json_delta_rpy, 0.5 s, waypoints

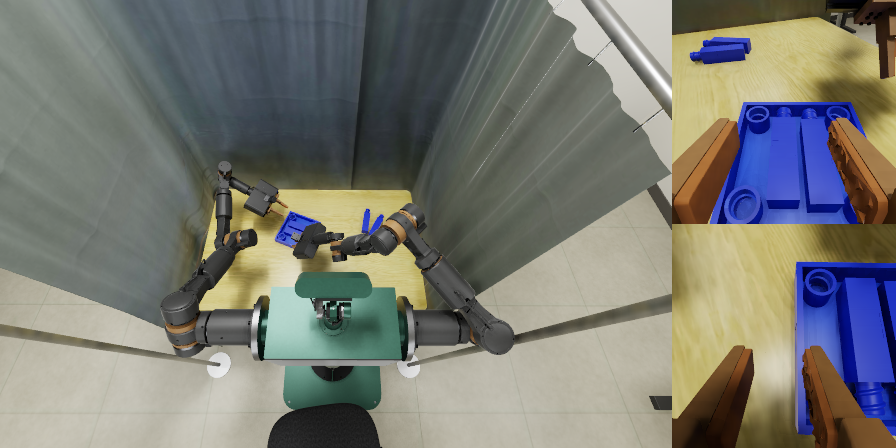R 379 159 111, 24 61 -75, 93 -37 0, 19. L 526 219 139, -35 -86 -36, -93 38 0, 36. Camera -133 2 1233, 48 -1 -88, 0 -100 1

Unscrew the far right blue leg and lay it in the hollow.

{"right": {"position": {"x": -7.5, "y": -6.7, "z": 23.4}, "rotation": {"roll": 0.5, "pitch": 0.1, "yaw": -0.9}}, "left": {"position": {"x": 2.7, "y": 4.5, "z": 23.6}, "rotation": {"roll": -0.4, "pitch": 0.5, "yaw": 0.3}, "grip": 0.49}}
